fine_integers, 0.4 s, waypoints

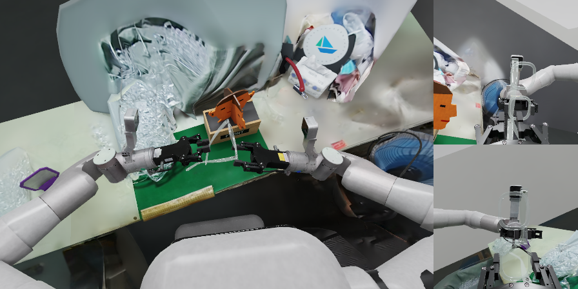R 312 -68 257, 17 96 24, 93 -8 -36, 46. L 346 17 269, 2 -99 15, -90 5 44, 17. Camera 119 20 844, 37 -5 -93, -15 -99 0
31243,-6825,25743,-12461,-6938,-11531,4575,34629,1736,26934,12697,-7673,9285,1723

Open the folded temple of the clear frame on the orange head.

31255,-6826,25745,-12469,-6941,-11528,0,34570,940,27214,12661,-7692,9268,1610
